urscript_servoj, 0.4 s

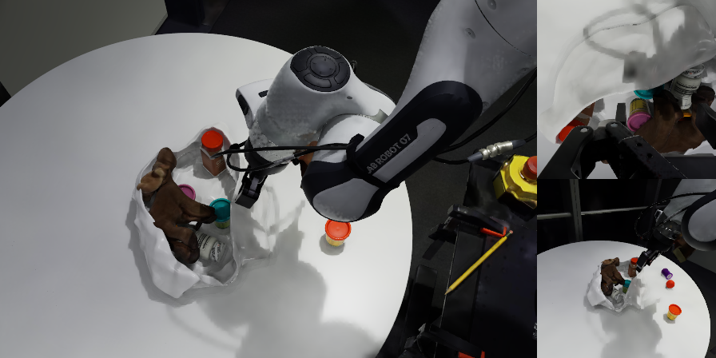R joints -1 20 3 -134 -1 173 -2, 588 35 183, 29 4 -96, -10 100 1, 63. Camera 391 425 972, 18 -46 -87, -93 -37 0
servoj([-0.0137, 0.3564, 0.0584, -2.3459, -0.0260, 3.0245, -0.0366])
rq_move(65)

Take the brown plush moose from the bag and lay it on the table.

servoj([0.0038, 0.5143, 0.0697, -2.2470, -0.0371, 3.1816, -0.0677])
rq_move(68)
